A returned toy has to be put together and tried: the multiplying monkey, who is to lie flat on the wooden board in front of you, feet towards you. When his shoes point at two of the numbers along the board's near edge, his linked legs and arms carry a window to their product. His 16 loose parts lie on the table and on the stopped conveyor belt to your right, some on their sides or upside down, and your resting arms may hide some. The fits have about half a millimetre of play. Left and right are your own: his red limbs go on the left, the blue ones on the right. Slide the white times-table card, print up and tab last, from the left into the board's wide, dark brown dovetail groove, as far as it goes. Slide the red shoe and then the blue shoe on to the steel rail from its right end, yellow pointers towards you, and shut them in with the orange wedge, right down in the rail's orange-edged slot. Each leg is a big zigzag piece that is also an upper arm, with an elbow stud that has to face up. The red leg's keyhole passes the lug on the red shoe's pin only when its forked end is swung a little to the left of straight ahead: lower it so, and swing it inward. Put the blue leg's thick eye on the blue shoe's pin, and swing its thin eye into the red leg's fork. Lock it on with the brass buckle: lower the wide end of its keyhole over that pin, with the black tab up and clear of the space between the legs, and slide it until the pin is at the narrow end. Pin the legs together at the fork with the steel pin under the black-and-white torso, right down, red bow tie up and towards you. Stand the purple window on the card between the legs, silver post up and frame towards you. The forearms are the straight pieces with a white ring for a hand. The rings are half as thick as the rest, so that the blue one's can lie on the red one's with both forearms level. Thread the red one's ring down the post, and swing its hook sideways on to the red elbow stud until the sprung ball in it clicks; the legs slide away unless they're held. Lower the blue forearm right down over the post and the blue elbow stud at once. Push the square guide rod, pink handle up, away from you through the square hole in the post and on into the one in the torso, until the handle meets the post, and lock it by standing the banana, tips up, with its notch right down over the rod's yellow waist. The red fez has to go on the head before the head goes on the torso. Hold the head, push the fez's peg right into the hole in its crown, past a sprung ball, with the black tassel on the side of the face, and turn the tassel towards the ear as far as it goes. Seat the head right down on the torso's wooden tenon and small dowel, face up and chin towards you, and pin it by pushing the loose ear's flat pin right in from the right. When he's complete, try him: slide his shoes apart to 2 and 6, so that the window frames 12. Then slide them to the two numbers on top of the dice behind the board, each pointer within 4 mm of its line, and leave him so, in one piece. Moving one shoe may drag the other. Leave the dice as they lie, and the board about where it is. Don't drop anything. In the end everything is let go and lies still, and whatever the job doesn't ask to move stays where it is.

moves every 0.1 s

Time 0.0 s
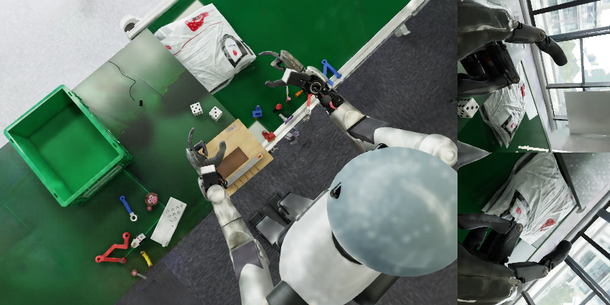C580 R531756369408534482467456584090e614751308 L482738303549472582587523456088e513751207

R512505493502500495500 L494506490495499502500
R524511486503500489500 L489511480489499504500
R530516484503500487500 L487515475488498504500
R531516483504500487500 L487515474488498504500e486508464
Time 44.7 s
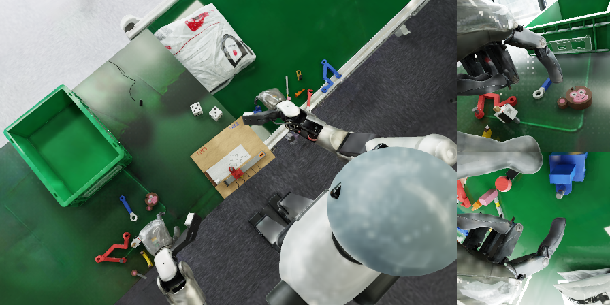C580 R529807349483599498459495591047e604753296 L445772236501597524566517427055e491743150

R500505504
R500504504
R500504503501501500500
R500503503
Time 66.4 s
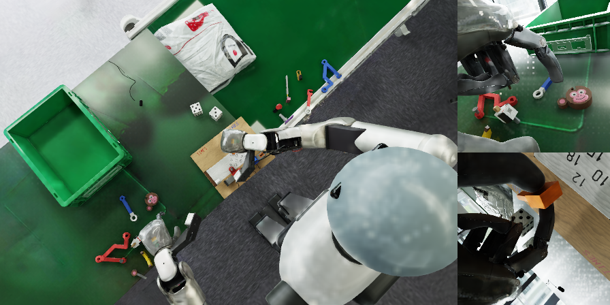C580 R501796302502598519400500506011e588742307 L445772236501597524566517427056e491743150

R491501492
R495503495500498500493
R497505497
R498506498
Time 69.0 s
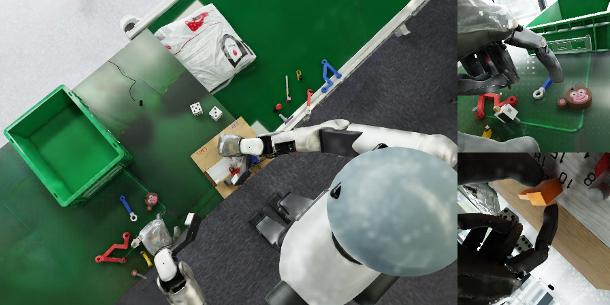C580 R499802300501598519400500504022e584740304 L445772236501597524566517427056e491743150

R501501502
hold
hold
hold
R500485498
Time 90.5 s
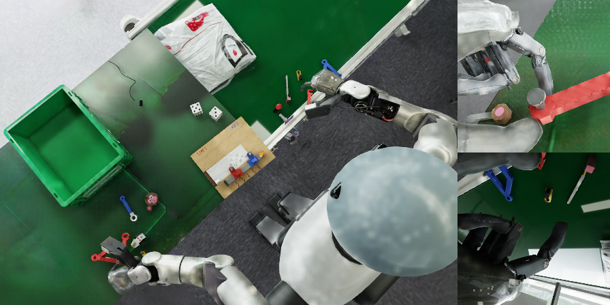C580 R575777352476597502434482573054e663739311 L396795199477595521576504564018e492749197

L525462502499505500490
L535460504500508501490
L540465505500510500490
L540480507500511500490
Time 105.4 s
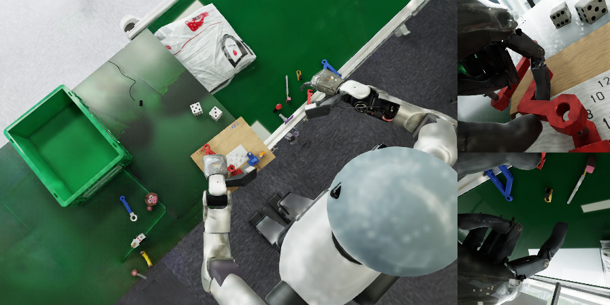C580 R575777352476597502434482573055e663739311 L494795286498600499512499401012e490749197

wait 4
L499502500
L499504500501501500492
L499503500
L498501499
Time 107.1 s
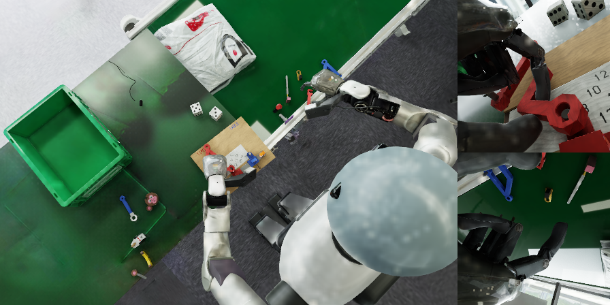C580 R575777352476597502434482573055e663739311 L493798286498600500511500401012e490749197

L500505500
L500506500
L500506500
L500506500
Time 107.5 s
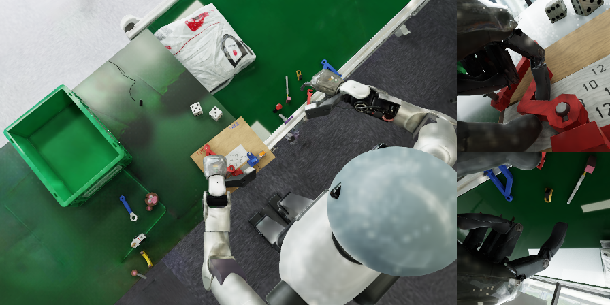C580 R575777352476597502434482573055e663739311 L493800286498600500511500401012e490749198

L500506500
L500503500
Le495498501
Le495498501
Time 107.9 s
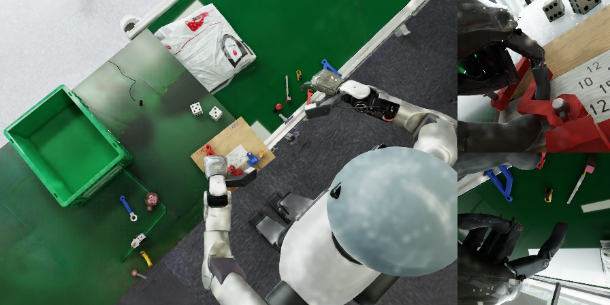C580 R575777352476597502434482573055e663739311 L494801286499600500511500401012e490748198

L497500499
L498500499
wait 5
L500500502500506500492
L500500503500512500492
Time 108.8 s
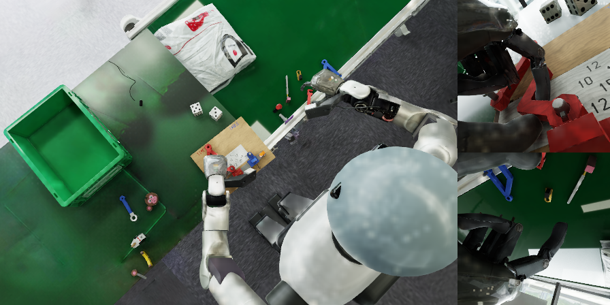C580 R575777352476597502434482573055e663739311 L494801286499600500505500400012e488747199

L498500503499515500492
L498501503499515500492
L498501504500515501492
L499500504500514502492
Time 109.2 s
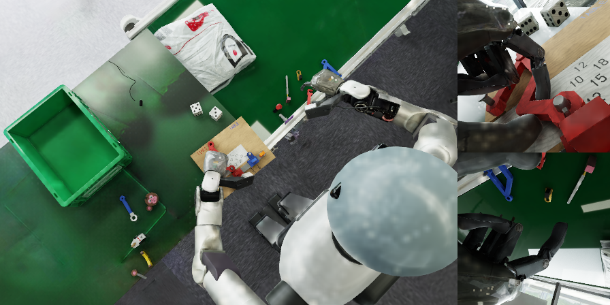C580 R575777352476597502434482573055e663739311 L494801287500600500483500401012e483743204

L499500505500514502492
L499500505501515501492
L500500505501515501491
L500500500500500500491
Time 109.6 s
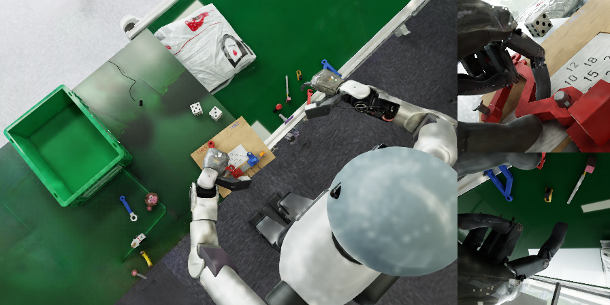C580 R575777352476597502434482573055e663739311 L493801288499600500470499404013e481741207

L500500500500500500491
L500501493502506498491
L498502495499504500491
L499503495
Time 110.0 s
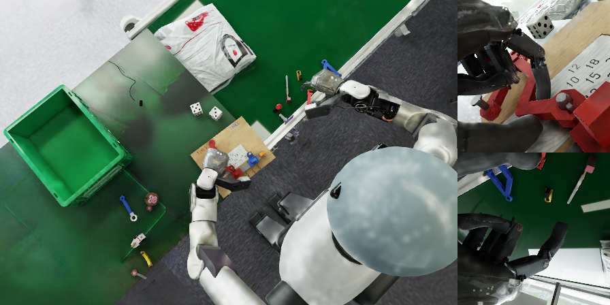C580 R575777352476597502434482573055e663739311 L493801287500600501468501405013e481741206

L500503496
L501502497
L501502497
L501503497
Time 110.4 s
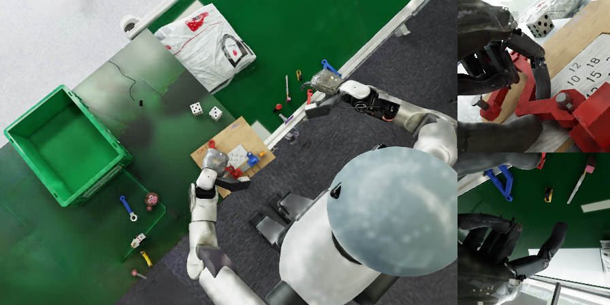C580 R575777352476597502434482573055e663739311 L493801287500600501468501405013e481741206

L501503497
L501502496500494500491
L501502495500488500491
L502502494500485499491
L502502494499485499491
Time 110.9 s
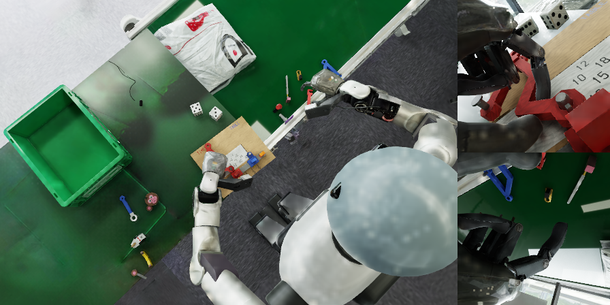C580 R575777352476597502434482573055e663739311 L493801286499600501485501401013e483744202

L503502494499486499491
L503502494500486499491
L503502494500485499491
L504502494499485499491
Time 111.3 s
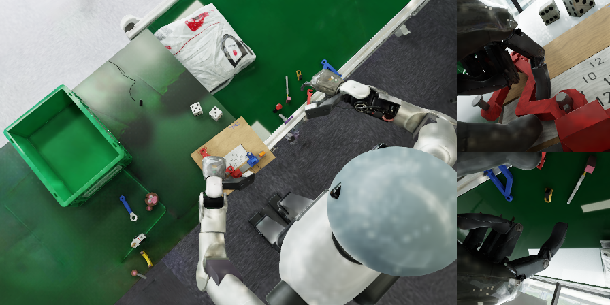C580 R575777352476597502434482573055e663739311 L492801284499600501506501400013e487747197

L505502495499486499491
L506502495500486499491
L506503495500492498491
L506503496499498498491
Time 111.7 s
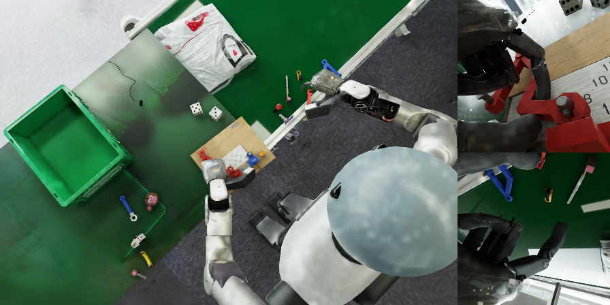C580 R575777352476597502434482573055e663739311 L492801284498600502521502402012e491750194

L506503497
L506503498
L506503498
L506503498
L505503498
L505503498
L506503498
L506503498
L505503498
L505503498
L505503498
L505499498
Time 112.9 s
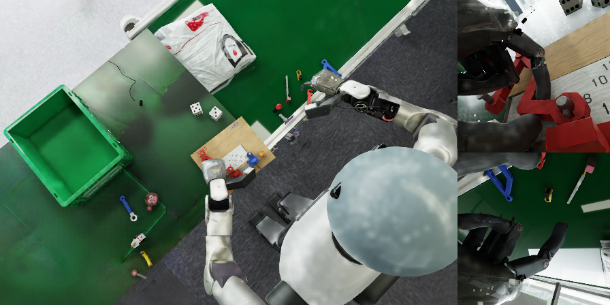C580 R575777352476597502434482573055e663739311 L493801283498600501522501402012e491750194

L505496498
L505493499
L504490501
L503487503
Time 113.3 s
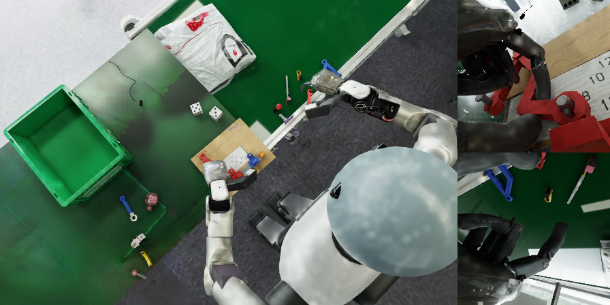C580 R575777352476597502434482573055e663739311 L494800281499600497521497402012e491750193

L501485506503500499492
L500482508504500499491
L499480509505500500491
L498482510505499500491
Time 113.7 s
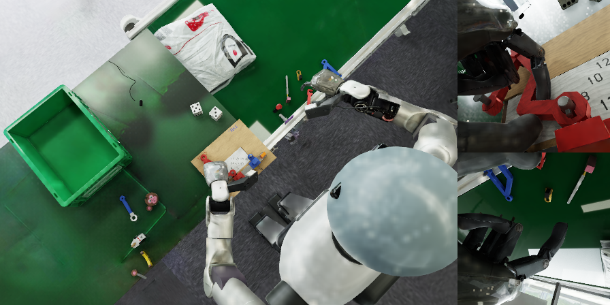C580 R575777352476597502434482573055e663739311 L495799280499600496520496402012e491750192

L497485511505499500491
L497486511505499500491
L498486511505499500491
L498486511505499500491
L498486511505499500491
L498486512505500500491
L498486512505500500491
L498486512505499500491
L498486512505499500491
L498486512506500500491
L498486512506500500491
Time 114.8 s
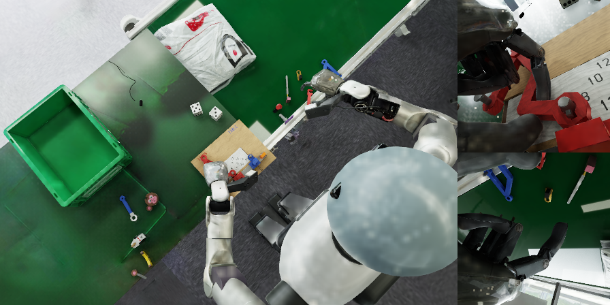C580 R575777352476597502434482573056e663739311 L495799280500600495521495402012e491750192

L498486512505499500491
L498486512505499500491
L498486512505499500491
L497488512506500499491
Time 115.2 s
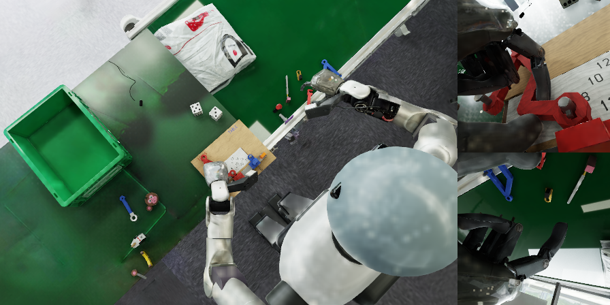C580 R575777352476597502434482573056e663739311 L495799280500600495521495402012e491750192

L497490512507500498491
L497490512507499498491
L497490512506499498491
L497490512506499498491
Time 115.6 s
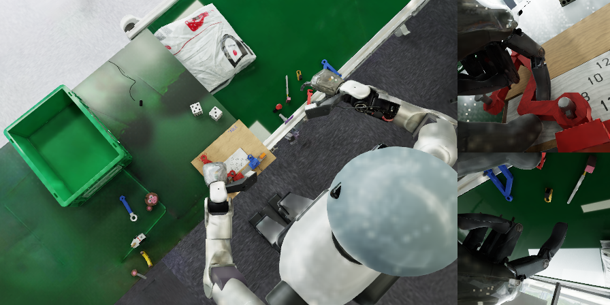C580 R575777352476597502434482573056e663739311 L494800280502600497520496402012e491750192

L497490512507499498491
L497490511506499499491
L498490510505499499491
L498490509504499500491
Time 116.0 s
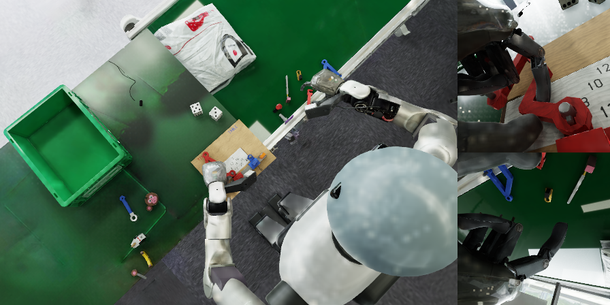C580 R575777352476597502434482573056e663739311 L494800280504600499521499402012e491750192

L498491508504500500491
L498491508503500500492
L498491508503499500492
L498493507
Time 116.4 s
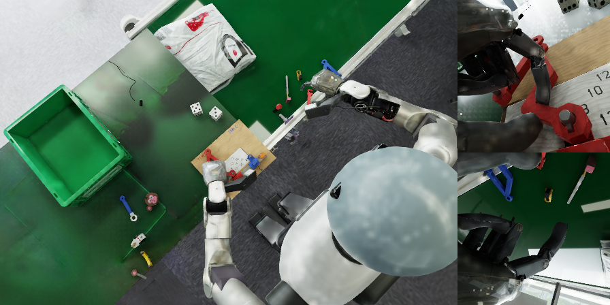C580 R575777352476597502434482573056e663739311 L494799281504600501521500402011e491750192

L498495504
L498496504
L498496504
L499496503
L499497503
L498497503
L499497503
L499497503
L498497503
L498497503
L499497503
L499497503
L498497503
L499498502
L499500501500499498493
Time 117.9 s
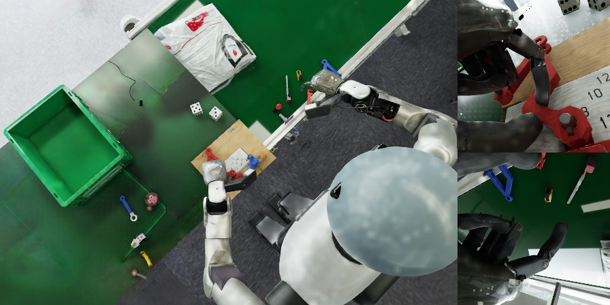C580 R575777352476597502434482573056e663739311 L494798282505600501521500402010e491750192

L499501501500498497493
L499502500
L499503499499498498493
L499504498498498498493
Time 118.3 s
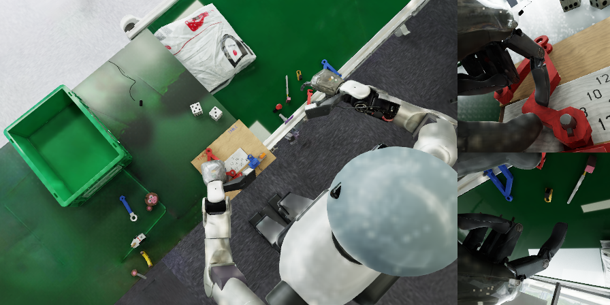C580 R575777352476597502434482573056e663739311 L494799282508600501523499403010e491750193

L499505497498498498493
L500505497498498498493
L500505497
L500504497
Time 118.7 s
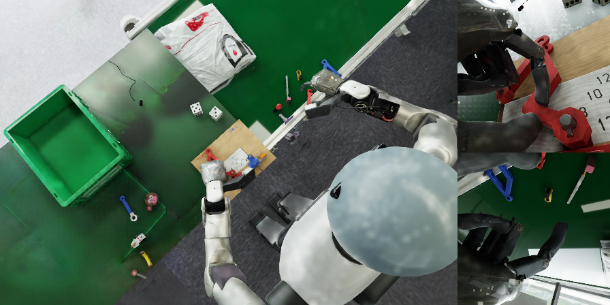C580 R575777352476597502434482573056e663739311 L494799282510599500525498403010e492750193

L500504497
L500504497
L500504497
L500504497
L500504497
L500504497
L500504497
L500504497
L500504497
L500504497
L500504497
L501503498499502501493
L502502498500504502493
L501502499500507502493
L501503500499508501493
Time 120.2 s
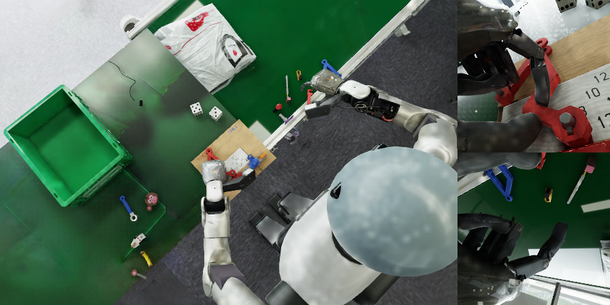C580 R575777352476597502434482573056e663739311 L494799282508600500519499402010e490749193

L501503500499508500493
L501502500499509500494
L501502501499509501494
L501502501499508501494
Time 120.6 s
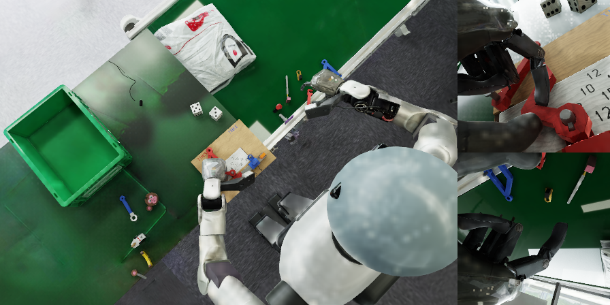C580 R575777352476597502434482573056e663739311 L494799282508600498507498400010e487748195

L501502501500505500494
L501502500
L501502499
L501502499
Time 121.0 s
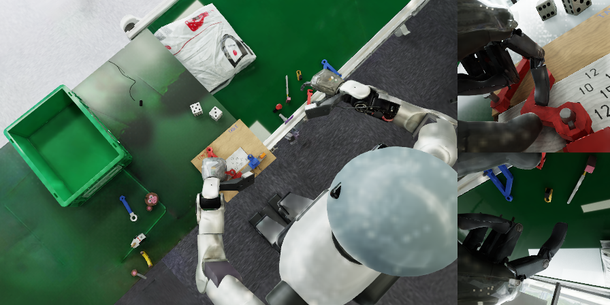C580 R575777352476597502434482573056e663739311 L494799283508600499504498400010e486747196

L501502499
L501502499
L501502499
L501502499
L501502499
L501502499
L501502499
L501502499
L501502499
L501502499499500500514
L501502499499500500505
L501502499
L501503499
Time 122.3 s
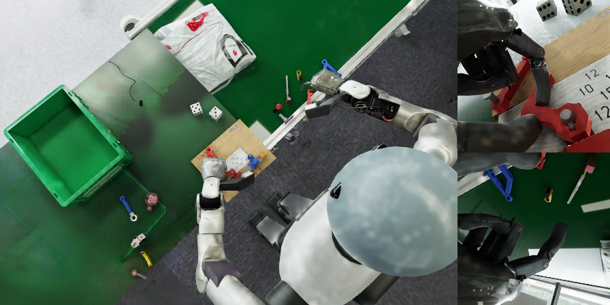C580 R575777352476597502434482573056e663739311 L494799283508600499504498400012e486747196

L501503499
L501503499
L501503499499500500511
L501503498499500501511
L501503498499500500506
L501504497
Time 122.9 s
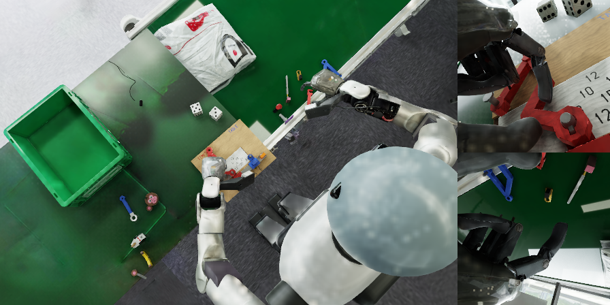C580 R575777352476597502434482573056e663739311 L494799283508600499504499400018e486747196

L502504497
L502504497
L501506496499500503500
L501508496499499505500
L502509495499499504500
L502511495498499504500
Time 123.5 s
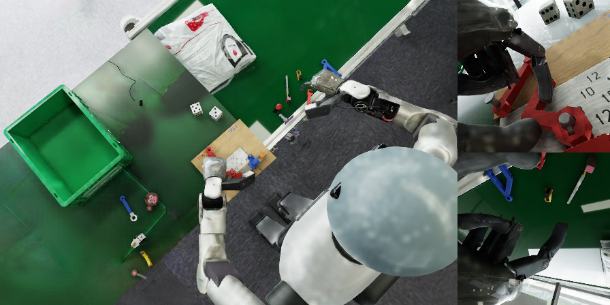C580 R575777352476597502434482573056e663739311 L494799284503600500505500400018e486747196

L502513494498499505500
L502513494497499504500
L502513494497500502480
L502513494497500501480
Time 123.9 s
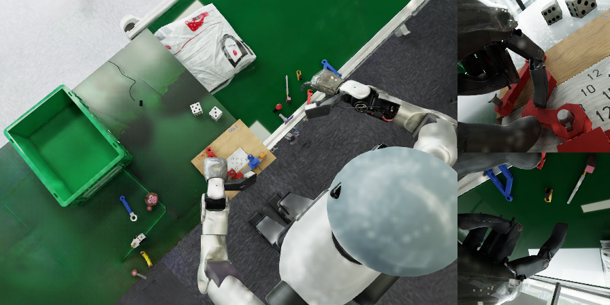C580 R575777352476597502434482573056e663739311 L494799283499600501506501400010e487748195

L501512496497500501493
L501512496497500501493
L501512496497500501493
L501512496
L501512496
L501512496
L501512496
L501512496
L501512496
L501512496
L501512496
L501512496
L501512496
L501512496
L501512496
L501512496
L501512496
L501506497499500500514
L501500498
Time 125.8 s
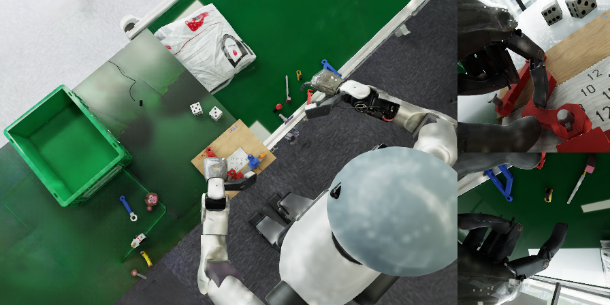C580 R575777352476597502434482573056e663739311 L494799283499600501506501400013e487748195

L502500497499500500507
L503501496
L503502495498499499512
L502504494497499499512
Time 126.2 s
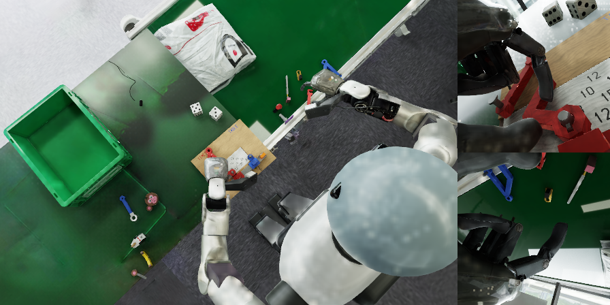C580 R575777352476597502434482573056e663739311 L495798283499600500507500400022e487748195

L502504495498500500507
L502503496
L502506496
L501509496
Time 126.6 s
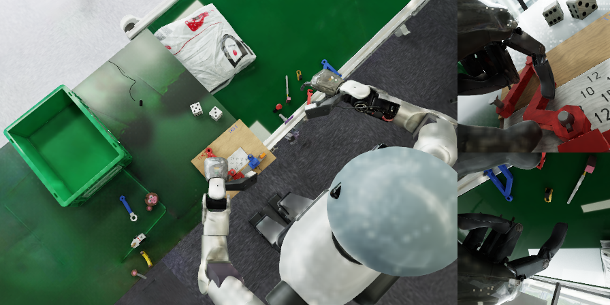C580 R575777352476597502434482573056e663739311 L495798283499600500507500400024e488748195

L502510495
L502510495
L502511495
L502511495
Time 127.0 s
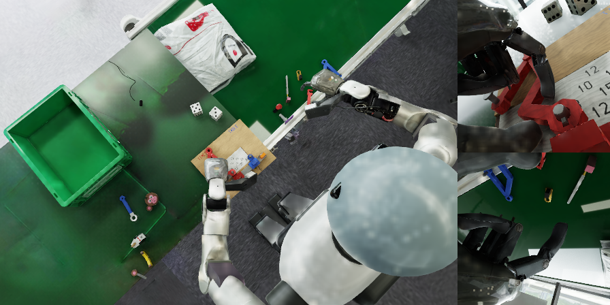C580 R575777352476597502434482573056e663739311 L495801283499600500507501400024e488748195

L502508496
L502506496
L502504496
L502504496
L502504496
L501504496
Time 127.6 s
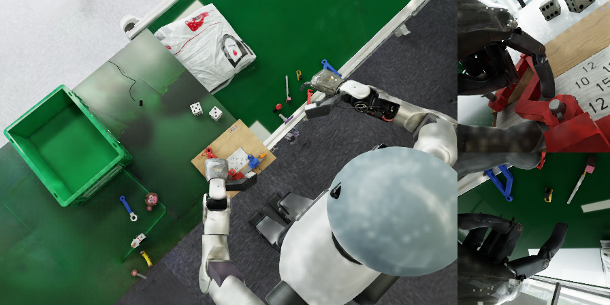C580 R575777352476597502434482573056e663739311 L495801283499600500507500400024e488748195

L501504496
L500503497
L500502498
L500502498
L500501498
L500501498
L500501499
L500502499
L500502499
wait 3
L499501499499500500493
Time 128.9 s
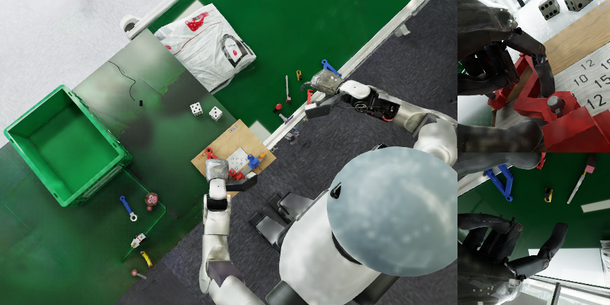C580 R575777352476597502434482573056e663739311 L495802282499600499507500400024e488748195

L499501500499500500493
L499501500499500500478
L499501500500500500480
L500499502501500500491
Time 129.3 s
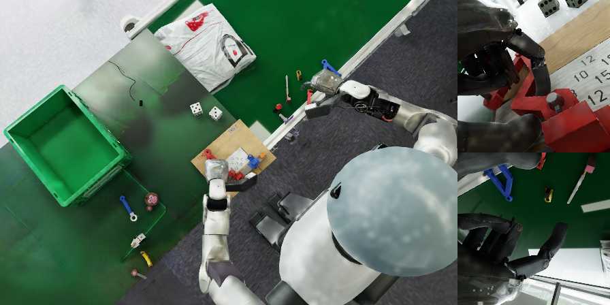C580 R575777352476597502434482573056e663739311 L495803282499600498507498400012e488748195

L500499502500500500491
L500499501500500500491
L500498501
hold
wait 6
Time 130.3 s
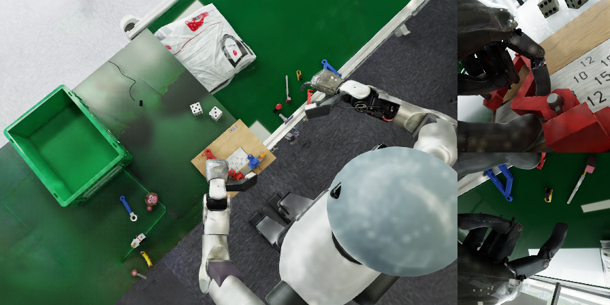C580 R575777352476597502434482573056e663739311 L495802282499600498507498400012e488748195

L500501500502499501491
L500503499503499502491
L503503500
L505502502
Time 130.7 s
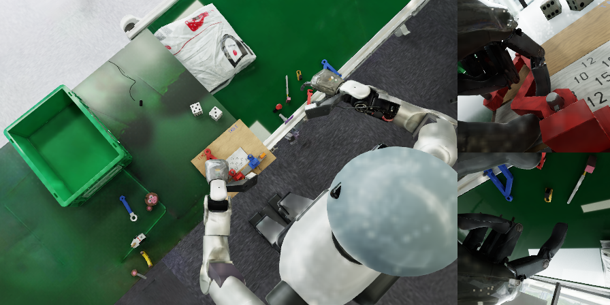C580 R575777352476597502434482573056e663739311 L495803282497600501508501400012e489749195

L505502503
L505502503
L506502503
L507502504
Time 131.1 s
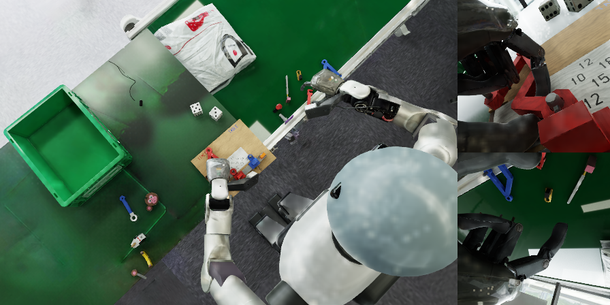C580 R575777352476597502434482573056e663739311 L496803283497600501508501400012e490749195

L506502503
L506502502
L505502502
L505502501
L505502501
L505502501
L505502501
L505502501
L505502501
L505502501
L505502501
L505502501
L504502501
L502502500
L500502499501500501492
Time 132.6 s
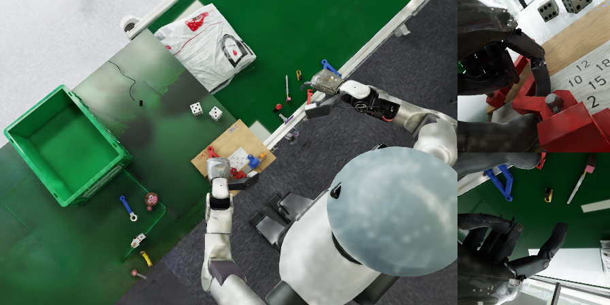C580 R575777352476597502434482573056e663739311 L496803284497600501508501400012e490749196

hold
L500502499500502501492
L500502500500505501492
L500502500500506501492
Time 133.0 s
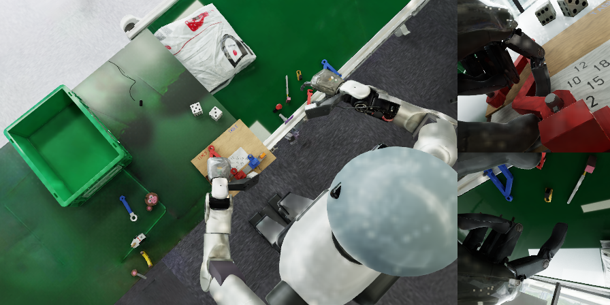C580 R575777352476597502434482573056e663739311 L496803284497600502503502400012e489748196

L500502500499506501492
L499502500499506500492
L499502500500506500492
L499502500500505501492
